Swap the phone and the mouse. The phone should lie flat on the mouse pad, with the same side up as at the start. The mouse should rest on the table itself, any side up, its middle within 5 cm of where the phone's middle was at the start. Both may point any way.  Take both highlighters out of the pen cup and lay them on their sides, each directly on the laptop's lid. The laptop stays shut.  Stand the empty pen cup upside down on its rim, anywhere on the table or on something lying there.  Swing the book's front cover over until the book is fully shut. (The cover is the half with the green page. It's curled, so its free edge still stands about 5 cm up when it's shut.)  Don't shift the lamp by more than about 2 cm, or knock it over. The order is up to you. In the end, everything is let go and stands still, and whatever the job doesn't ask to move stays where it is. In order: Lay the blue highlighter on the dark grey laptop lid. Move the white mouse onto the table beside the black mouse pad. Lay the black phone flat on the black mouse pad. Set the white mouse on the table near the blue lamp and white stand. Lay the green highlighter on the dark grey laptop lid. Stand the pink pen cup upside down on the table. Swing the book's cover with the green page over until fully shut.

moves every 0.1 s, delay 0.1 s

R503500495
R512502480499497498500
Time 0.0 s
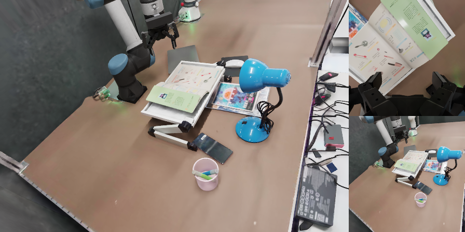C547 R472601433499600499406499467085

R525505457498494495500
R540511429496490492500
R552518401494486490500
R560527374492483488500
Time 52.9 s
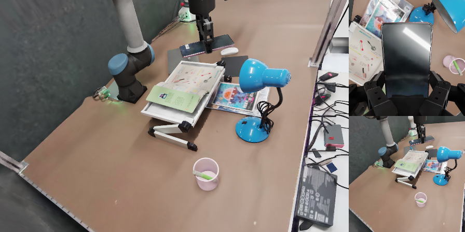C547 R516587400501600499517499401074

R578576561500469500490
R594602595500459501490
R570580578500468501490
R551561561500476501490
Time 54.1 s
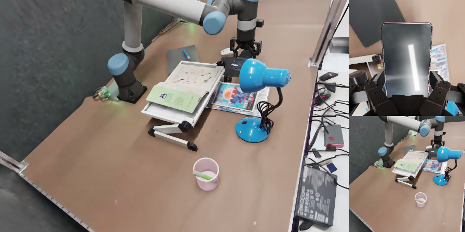C547 R561644459501600500582499442074

R506570595500474501490
R499582613500469500490
R496561585500476500490
R490563588500475500490
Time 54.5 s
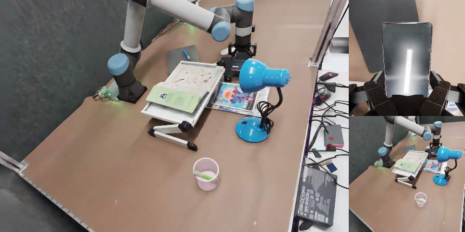C547 R564662484500600500593500463074

R488552573500480500490
R490538554500485501490
R492525535500490501490
R495514520500495501490
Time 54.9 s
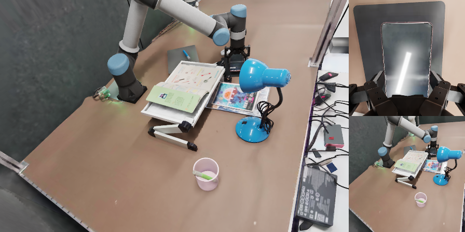C547 R562675501500600500598500480074

R497508510
R498504505
R498503502
R498501501
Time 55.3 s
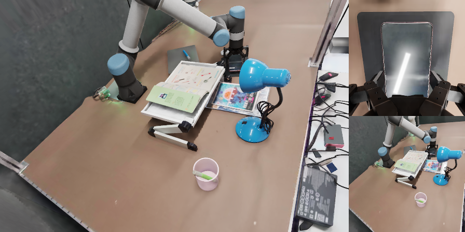C547 R561677505500600500598500483074

hold
hold
hold
hold
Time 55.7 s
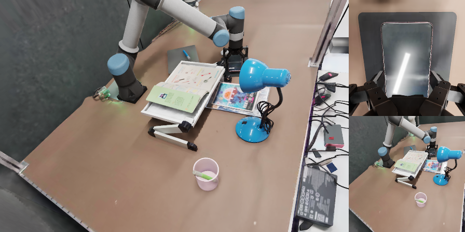C547 R560678505499600500599501483074

hold
R501505500
R501511500
R501514500
R501514500
R500512500
R500509500500500500514
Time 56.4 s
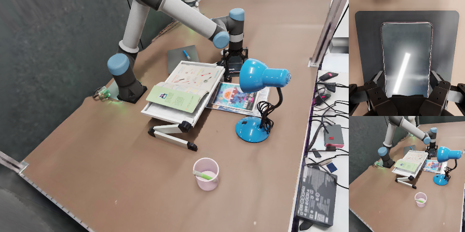C547 R561680505500600500599500483074

R500506500500500500511
R500504500500500500511
R500503500500500500511
R500483504500501500511
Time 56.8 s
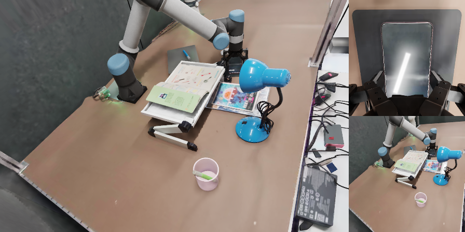C547 R561682505500600500599500483080

R499462507500503500500
R499451524500510500500
R500443540500516500500
R500442554500522499500
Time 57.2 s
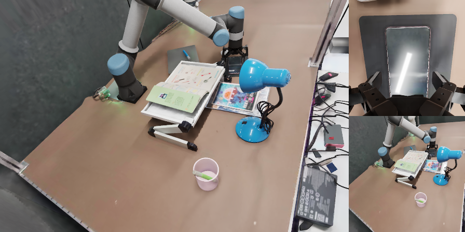C547 R560676507499600500598501480085

R500443563500526499500
R500443568500528499500
R500444570500529499500
R500456554500522499500
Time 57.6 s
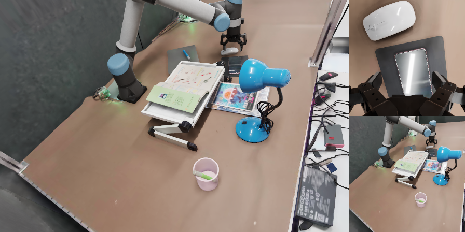C547 R560664521499600500592501461085

R500456555500522499500
R500455556500522499500
R500463544500518499500
R500471532500513499500
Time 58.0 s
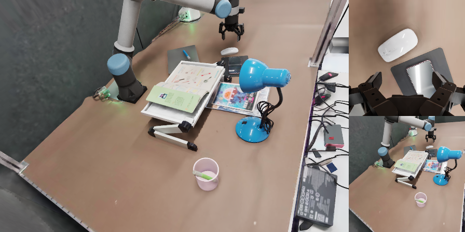C547 R560655535499600500583501444085

R500480519500508499500
R501487510500504499500
R501490505
R501493502
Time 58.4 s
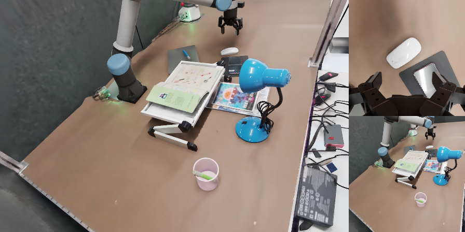C547 R559650541499600500577500437085

R501495500
R500498499
hold
R500502498
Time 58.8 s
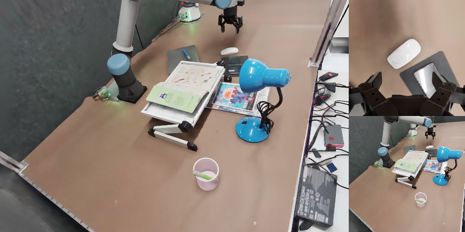C547 R560648542500600500577500436085

R500502498
R500503498
R500503499
R500503499
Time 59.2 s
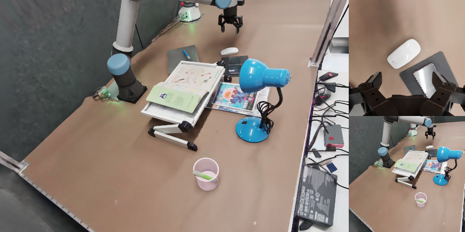C547 R560648542500600500577500437085

R500502499
R500502499
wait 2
R500502500500501501500
R500504501500505501500
R500508502500511501500
R500511503500517500500
R501514505500524500500
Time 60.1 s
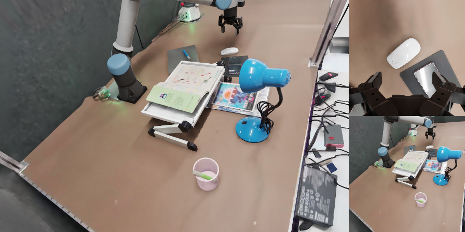C547 R560649541500600500575500434085

R501518506500530500500
R500521507500534500500
R500524508500538500500
R499525508500540500500
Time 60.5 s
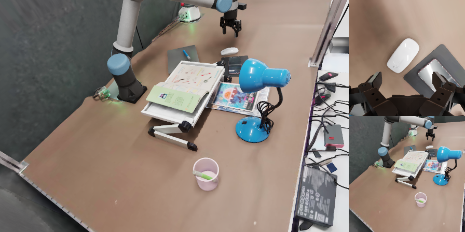C547 R560653542500600500557500418085

R499525508500540500500
R498525508500539500500
R498523508500536500500
R498521508500532500500
